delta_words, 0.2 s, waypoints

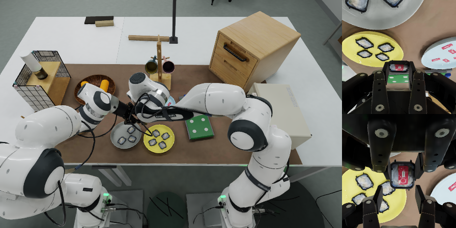R -130 917 542, 0 100 0, -2 0 100, 53. L -167 918 546, 65 76 1, -3 1 100, 37. Camera 1037, 1 85 53, 100 -2 0

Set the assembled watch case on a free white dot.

R left 5 down 7 away 5 tipaway 0 close 1 L right 0 close 37
